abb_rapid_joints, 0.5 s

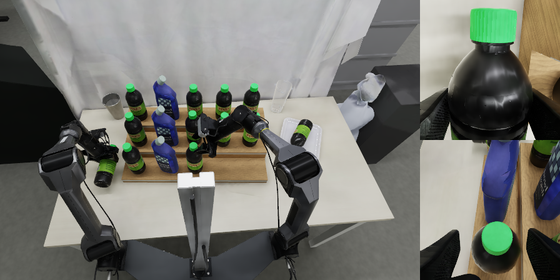R joints 21 104 -81 50 62 -90, 324 -4 231, -2 74 -67, 100 2 -1, 62. L joints 20 120 -82 -15 63 32, 371 381 73, -2 -21 -98, -8 -97 21, 65. Camera -159 -22 976, 56 -4 -83, -6 -100 0
T_ROB_R: MoveAbsJ [21.3,103.5,-80.6,50.4,61.9,-90.2], vmax, fine, tool0;
T_ROB_R: g_MoveTo 61.6;
T_ROB_L: MoveAbsJ [20.2,120.4,-82.2,-14.6,62.6,31.6], vmax, fine, tool0;
T_ROB_L: g_MoveTo 65.0;

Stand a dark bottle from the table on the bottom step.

T_ROB_R: MoveAbsJ [20.9,102.3,-79.1,50.5,61.1,-89.8], vmax, fine, tool0;
T_ROB_R: g_MoveTo 62.5;
T_ROB_L: MoveAbsJ [20.7,118.8,-81.6,-15.3,63.0,32.3], vmax, fine, tool0;
T_ROB_L: g_MoveTo 37.7;
